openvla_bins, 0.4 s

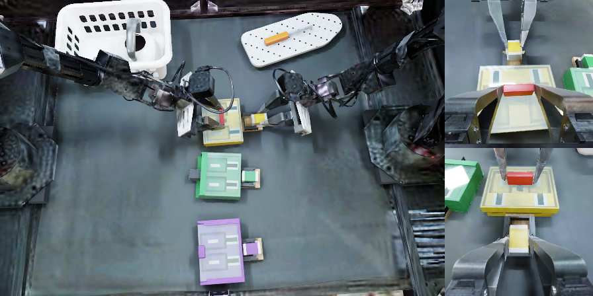R 100 -77 877, -81 28 51, -10 -93 35, 23. L -5 -74 861, 79 24 57, 0 92 -40, 38. Camera 831, 0 -34 -94

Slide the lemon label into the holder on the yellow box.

120 129 128 128 128 128 0 128 128 128 128 128 128 0
